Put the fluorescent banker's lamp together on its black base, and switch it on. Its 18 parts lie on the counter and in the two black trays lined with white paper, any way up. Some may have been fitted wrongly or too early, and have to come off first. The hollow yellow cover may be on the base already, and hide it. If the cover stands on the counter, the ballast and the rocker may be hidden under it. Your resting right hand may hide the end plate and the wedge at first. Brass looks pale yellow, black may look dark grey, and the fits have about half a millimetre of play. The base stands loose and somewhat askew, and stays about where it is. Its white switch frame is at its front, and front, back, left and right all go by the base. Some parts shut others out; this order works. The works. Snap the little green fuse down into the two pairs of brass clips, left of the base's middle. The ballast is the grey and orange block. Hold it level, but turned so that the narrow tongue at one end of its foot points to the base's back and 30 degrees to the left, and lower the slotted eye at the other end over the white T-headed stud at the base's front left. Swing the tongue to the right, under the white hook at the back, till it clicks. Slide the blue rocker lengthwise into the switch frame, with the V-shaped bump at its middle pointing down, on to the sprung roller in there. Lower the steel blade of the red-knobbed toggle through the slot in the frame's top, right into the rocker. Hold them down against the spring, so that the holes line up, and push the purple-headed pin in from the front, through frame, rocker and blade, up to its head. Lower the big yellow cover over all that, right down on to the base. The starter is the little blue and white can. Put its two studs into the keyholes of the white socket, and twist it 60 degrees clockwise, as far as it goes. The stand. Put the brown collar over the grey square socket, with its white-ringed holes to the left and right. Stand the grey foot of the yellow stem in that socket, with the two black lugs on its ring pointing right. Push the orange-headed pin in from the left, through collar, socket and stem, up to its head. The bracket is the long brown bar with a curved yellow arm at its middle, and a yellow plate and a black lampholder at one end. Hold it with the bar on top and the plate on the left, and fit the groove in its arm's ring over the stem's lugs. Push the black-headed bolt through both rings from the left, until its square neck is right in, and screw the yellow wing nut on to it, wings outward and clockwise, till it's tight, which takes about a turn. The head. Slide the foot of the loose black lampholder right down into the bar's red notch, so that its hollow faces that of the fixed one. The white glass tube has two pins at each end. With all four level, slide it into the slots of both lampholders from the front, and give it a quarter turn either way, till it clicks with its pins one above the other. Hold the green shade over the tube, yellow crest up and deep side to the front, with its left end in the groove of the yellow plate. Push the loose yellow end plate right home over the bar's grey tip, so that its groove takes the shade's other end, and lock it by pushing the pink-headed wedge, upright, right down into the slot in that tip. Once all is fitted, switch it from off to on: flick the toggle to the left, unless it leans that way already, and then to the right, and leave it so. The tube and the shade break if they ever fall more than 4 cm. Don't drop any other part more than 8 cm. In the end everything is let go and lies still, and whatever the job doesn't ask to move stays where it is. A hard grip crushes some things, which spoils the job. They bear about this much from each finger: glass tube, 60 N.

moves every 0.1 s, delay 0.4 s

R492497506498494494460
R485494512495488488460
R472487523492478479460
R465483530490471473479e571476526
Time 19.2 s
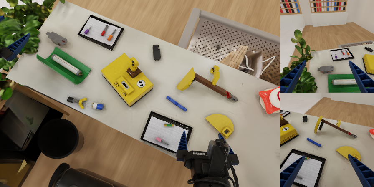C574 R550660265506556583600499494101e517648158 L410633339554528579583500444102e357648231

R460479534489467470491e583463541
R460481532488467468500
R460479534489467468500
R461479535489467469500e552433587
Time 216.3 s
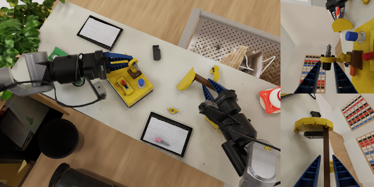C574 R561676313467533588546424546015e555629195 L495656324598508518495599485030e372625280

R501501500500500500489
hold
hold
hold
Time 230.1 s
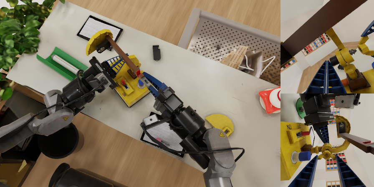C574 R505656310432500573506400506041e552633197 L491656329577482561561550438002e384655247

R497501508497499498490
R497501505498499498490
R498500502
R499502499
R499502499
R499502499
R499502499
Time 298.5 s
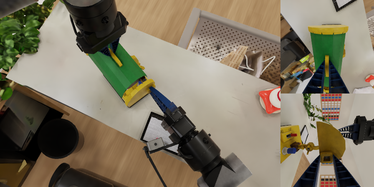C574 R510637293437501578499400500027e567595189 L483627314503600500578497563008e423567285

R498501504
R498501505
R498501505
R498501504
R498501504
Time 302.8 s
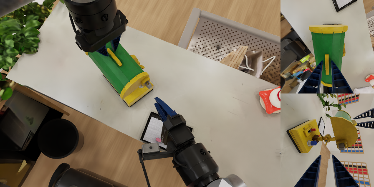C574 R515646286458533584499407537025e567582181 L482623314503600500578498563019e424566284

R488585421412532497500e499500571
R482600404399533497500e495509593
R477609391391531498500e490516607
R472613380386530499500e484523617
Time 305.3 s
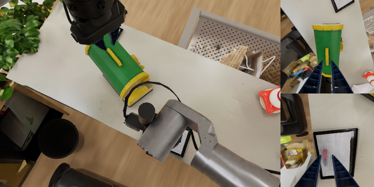C574 R519682262501600501542499591025e561588219 L483617314503600500578498563019e427564281

R500501500500500500475
R500501500500500500487
R500501499500500500491
R500500499500500500491
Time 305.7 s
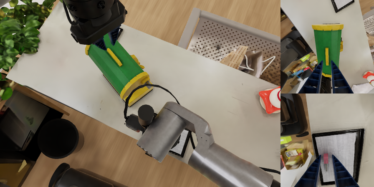C574 R518685262501600500543499590013e560590220 L483617314503600500578498563019e427564281

R500500500500500500491
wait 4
R500489500500500501491
R499478501501500502491
R497460514510503511491
R494449524518505520491
R496443529522508524491
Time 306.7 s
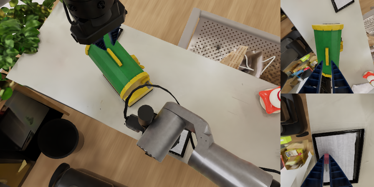C574 R518684261500600499543501590010e561589217 L483617314503600500578498563019e427564281

R495443528523509526491
R496442528523509526491
R497443527522509526491
R497444528523509527491
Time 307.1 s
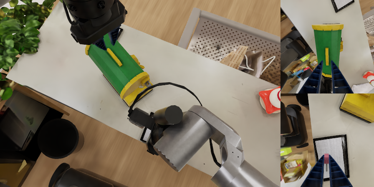C574 R514666269475595520548495587010e565581203 L483617314503600500578498563019e427564281

R498445530521511526491
R502468517514507517491
R499469516517505519491e503574474
R497460522523507528491e496611472
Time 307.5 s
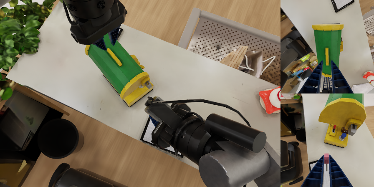C574 R510642280445566551560489579010e566576186 L483617314503600500578498563019e427564281

R505456528527512533491e482633471
R517460528526516534491e463639475
R519478520518514526491e456608486
R507492512511507516491
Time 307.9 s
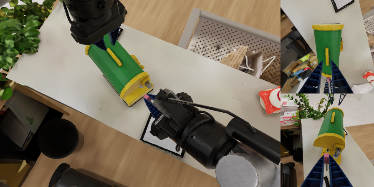C574 R503631287434545561564491576010e564590180 L483617314503600500578498563019e427564281

R501495506506502507491
R501497502
R501498501
hold
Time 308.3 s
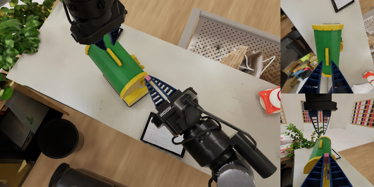C574 R507621296436503577577497564010e556626176 L483617314503600500578498563019e427564281

hold
R502506500500500498491
R503514500
R503510500e487516501
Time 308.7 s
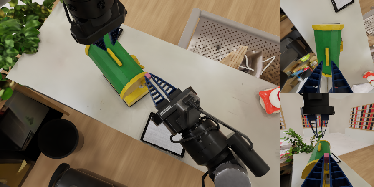C574 R507620296437501577577498563010e551633177 L483617314503600500578498563019e427564281

R502503500
hold
hold
hold
R500503500500501499491
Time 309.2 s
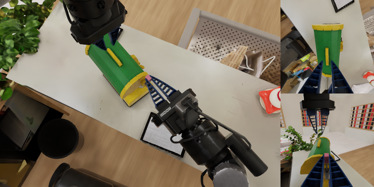C574 R507624296436502577577496564009e548636177 L483617314503600500578498563019e427564281

R500505500
R499506499e486515503
R499507500e482519505
R501502501
hold
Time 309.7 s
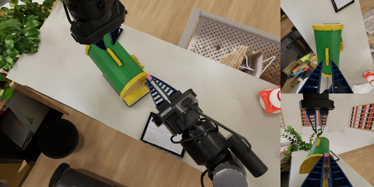C574 R508625296437502578578496563009e547637177 L483617314503600500578498563019e427564281

hold
hold
R500504500
R501510500501500501491
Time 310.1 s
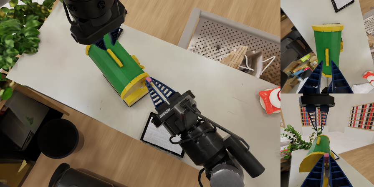C574 R508627296437502578578496563009e543642178 L483617314503600500578498563019e427564281

R501513500e471523509
R501511500
R501506501
R501506501e478514511
R500503501e484510508
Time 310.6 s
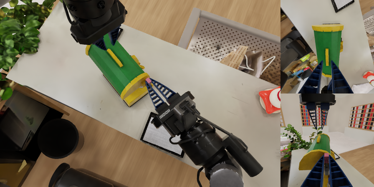C574 R508631296437502577577496563009e538645179 L483617314503600500578498563019e427564281

hold
R500502500
R500502500
R500502500
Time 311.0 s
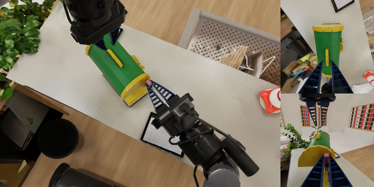C574 R508632296437500578578496563009e531650182 L483617314503600500578498563019e427564281

R500502500
R500502500
R500502500
R500502500
R500502500
R500502500
R500502500
R500502500
R500502500500500500514
R500502500500500500512
R500502500500500500510
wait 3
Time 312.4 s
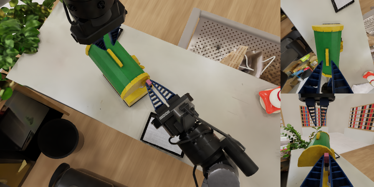C574 R508633296437501578578496563019e530651183 L483617314503600500578498563019e427564281

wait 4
L490500496502500497487
L479499493503500494487
L461501488506501489494
Re491505507 L452503483508501485500
Re488506508 L449511482511500480500e386508499
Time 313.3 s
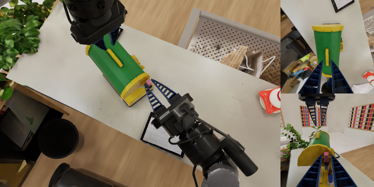C574 R508633296437501578578496563020e529651183 L482617313505600501577496563012e419563283

R502497501 L452519483513500477500e387516484
R508499492 L464530485514500475500e397520471
R514500483 L474537488515500474500e413520460
R517502481e491504496 L488545491514500474500
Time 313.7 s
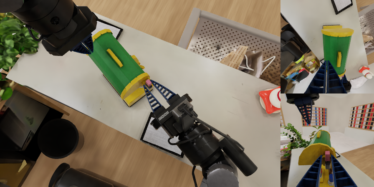C574 R507633296437500578578496563020e528652183 L467618309524596512574474562002e387563285

R515502483e489505499 L499551494513500475500
R509501491 L513558495512501475500
R504501497 L525565497514502472500e491589505
R500502499 L542571495514503470500e502619506
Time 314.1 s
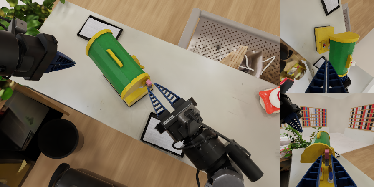C574 R512632291437501577577496563020e527652182 L458630307557575533556435551002e354570277

R500502499 L554575496514503468500e513644495
R500502499e490505508 L558573497512502469500e521649483
R500502499e489505509 L558572498510501472500e529647469
L547562498507499478500e529622463
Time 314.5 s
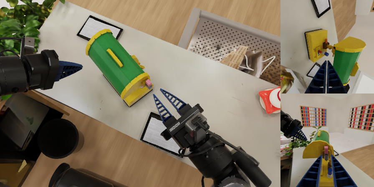C574 R514632289437500578578496563020e525653182 L462644310569558543542419541002e349586274

L533552497504498486500e526591462
L515532497501498494500e515548475
L503509500
L501498501
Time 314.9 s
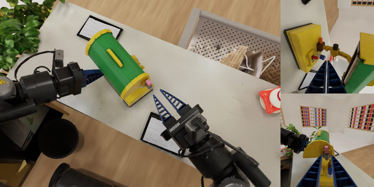C574 R514632289437500578578496563020e523654183 L479659313583531546519406529002e355615274

hold
hold
hold
hold
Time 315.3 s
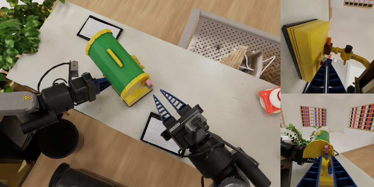C574 R514633289437500578578496563020e523654184 L482668312584526548514405528002e360633267

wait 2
L507502504
L514505507
L515503499
L512501491
L510500488
L509500488
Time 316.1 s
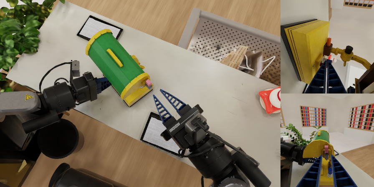C574 R514633289437501578578496563020e523654184 L485668314584526548514405528002e362633267

L505500493
L502499496
hold
hold
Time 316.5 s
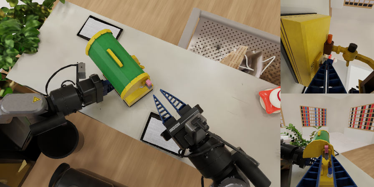C574 R514633289437501578578496563020e523654184 L489669310584526548514405528002e365635268

hold
hold
L491498498
L481496496
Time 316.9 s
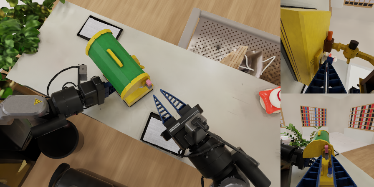C574 R514633289437501578578496563020e523654184 L489669309584526548514405528002e365635268

L471489491
L467483487
L467479486500500500540
L469479485500500500540
L477484489500500500535
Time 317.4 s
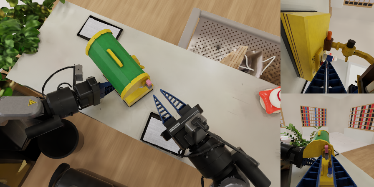C574 R514633289437501578578496563020e523654184 L483666307584526547514405528002e359632266

L484489492499499500516
L492494496500499500506
L497499499
hold
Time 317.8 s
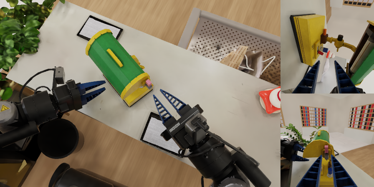C574 R514633289437501578578496563020e523654184 L472658301584526547514405528044e349625262

hold
hold
hold
hold
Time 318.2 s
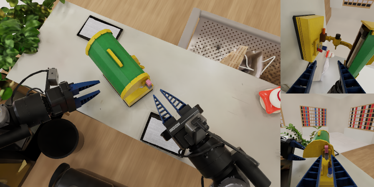C574 R514633289437501578578496563020e523654184 L470657300584526548514405528050e346623261

hold
hold
hold
hold
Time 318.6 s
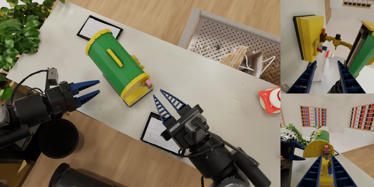C574 R514633289437501578578496563020e523654184 L470657301584526548514405528050e346623261

hold
hold
hold
hold
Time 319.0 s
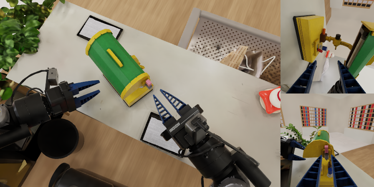C574 R514633289437501578578496563020e523654184 L470657301584526548514405528050e346623261

done
